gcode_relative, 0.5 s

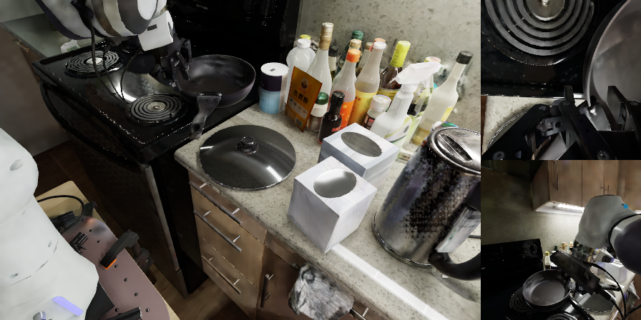R 466 222 159, 31 9 -95, 92 22 32, 40. Camera 73 -393 534, 52 52 -68, 71 -71 0

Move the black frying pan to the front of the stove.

G91 G1 X0.2 Y1.7 Z0.6 A0.0 B-0.1 C-0.3 S40.2
